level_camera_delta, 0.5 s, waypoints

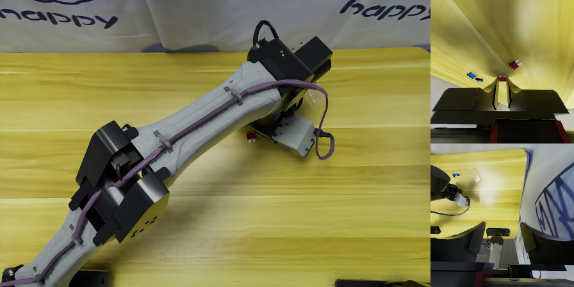R 365 317 120, -1 90 44, 100 1 -2, 87. L 54 610 203, 1 100 1, -53 1 -85, 18. Camera 629, -1 97 23, 100 1 0

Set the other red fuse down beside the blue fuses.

R500500500 L500498500501500500487
